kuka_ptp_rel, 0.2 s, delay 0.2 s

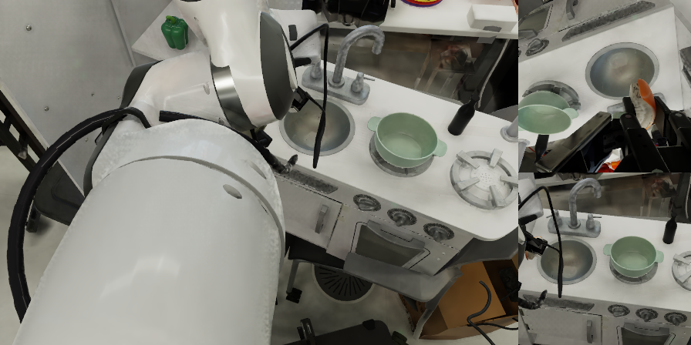R joints 42 21 -53 -108 -4 137 52, 676 -131 466, 26 -34 -91, 83 56 3, 24. Camera 207 12 1034, 51 -11 -86, -21 -98 0

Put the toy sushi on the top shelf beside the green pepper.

PTP_REL {A1 0.79, A2 5.95, A3 1.60, A4 5.15, A5 -1.29, A6 1.53, A7 4.29}
GRIP(0.2)
